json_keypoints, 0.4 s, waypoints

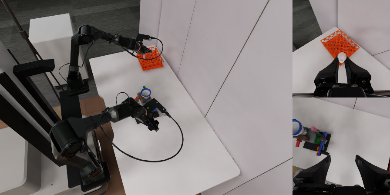R 320 -207 199, 41 13 -90, 29 -96 0, 72. L 490 356 184, 52 49 -70, 72 -69 5, 16. Camera 134 -627 959, 22 58 -78, 93 -36 0
{"right": {"points": [270.4, -222.0, 307.6, 306.2, -162.8, 199.2, 333.4, -251.0, 199.3]}, "left": {"points": [427.2, 296.7, 267.6, 502.5, 343.3, 184.7, 476.9, 368.0, 182.9]}}

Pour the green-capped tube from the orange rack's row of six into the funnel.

{"right": {"points": [270.4, -221.9, 307.6, 306.0, -162.4, 199.2, 333.5, -251.4, 199.3]}, "left": {"points": [432.7, 295.4, 229.5, 500.0, 347.8, 144.5, 486.1, 362.2, 144.7]}}
